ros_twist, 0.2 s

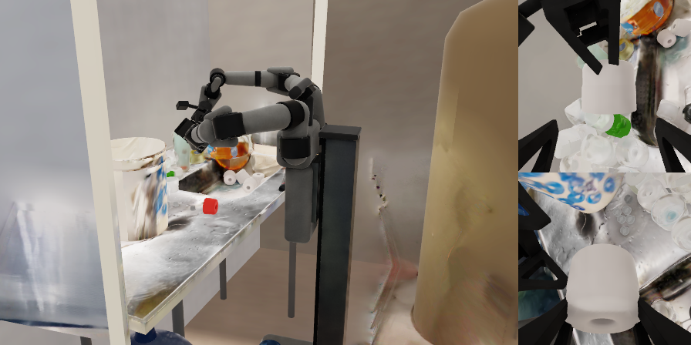R 481 -125 234, 0 75 -66, 60 -52 -60, 45. L 463 -52 243, 41 -85 -31, -75 -12 -65, 80. Base. Camera -337 1697 796, 28 -90 -34, -96 -30 0

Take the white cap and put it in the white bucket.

right_twist: {linear: {x: 0.000, y: 0.000, z: 0.000}, angular: {x: 0.01, y: 0.00, z: -0.01}}
right_gripper: {position: 0.033}
left_twist: {linear: {x: 0.002, y: -0.087, z: -0.018}, angular: {x: -0.05, y: 0.00, z: -0.11}}
left_gripper: {position: 0.082}
cmd_vel: {linear: {x: 0.000, y: 0.000}, angular: {z: 0.00}}
